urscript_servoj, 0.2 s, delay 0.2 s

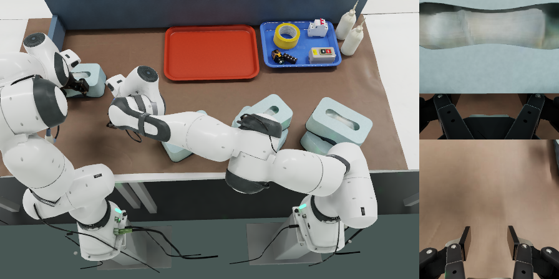R joints -91 -56 141 -71 70 138 -63, 341 383 53, -1 57 -82, 100 2 0, 50. L joints 16 -1 -5 -141 -4 145 19, 470 544 36, 5 0 -100, -1 -100 0, 79. Camera -292 11 1175, 43 -1 -90, -2 -100 0
servoj([-1.5945, -0.9825, 2.4529, -1.2388, 1.2146, 2.4054, -1.0979]) # right
rq_move(109) # right
servoj([0.2738, -0.0175, -0.0880, -2.4682, -0.0647, 2.5285, 0.3240]) # left
rq_move(27) # left

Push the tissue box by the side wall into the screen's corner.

servoj([-1.5980, -0.9916, 2.4519, -1.2224, 1.2121, 2.4053, -1.0902]) # right
servoj([0.2467, 0.1883, -0.0870, -2.1979, -0.0270, 2.4930, 0.2442]) # left
rq_move(26) # left
